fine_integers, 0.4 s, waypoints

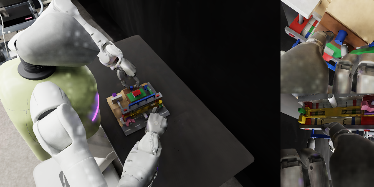R 386 -186 152, 43 53 -73, -75 -24 -61, 27, tips -42 -75 199, -38 -108 198, -20 -74 103, 1 -77 96, 20 -84 87. L 393 62 117, -14 -42 -90, 96 -29 -1, 26, tips -45 76 199, -43 110 199, -20 74 102, 0 76 96, 18 82 86. Camera 68 -598 1023, 30 52 -80, 86 -50 0
38649,-18555,15212,-20226,12828,-1027,2655,-4154,-7491,19933,-3786,-10790,19776,-1973,-7427,10294,89,-7708,9629,2016,-8400,8662,39319,6159,11701,22705,16935,-5388,2602,-4478,7555,19854,-4275,11050,19885,-1963,7379,10167,18,7577,9629,1764,8186,8623

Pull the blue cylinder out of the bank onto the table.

38673,-18557,15224,-20224,12835,-1050,2869,-4137,-7548,19911,-3784,-10785,19775,-1975,-7429,10291,89,-7709,9629,2016,-8400,8661,39286,6111,11106,22716,16930,-5365,2324,-4479,7554,19854,-4275,11050,19885,-1961,7375,10171,18,7578,9629,1761,8190,8620
